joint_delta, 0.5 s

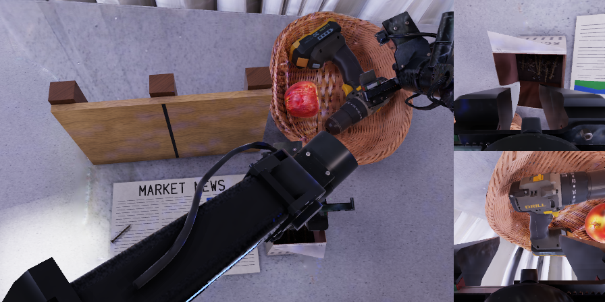R joints -9 128 98 -21 -10 -31, 570 -313 128, 63 9 -77, -36 91 -19, 83. L joints -50 124 96 -46 4 -50, 300 -120 109, 13 -24 -96, 2 97 -24, 25. Camera 143 0 709, 42 -1 -91, -1 -100 1

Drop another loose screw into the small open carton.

R500500500500500500501 L555362336471480665501
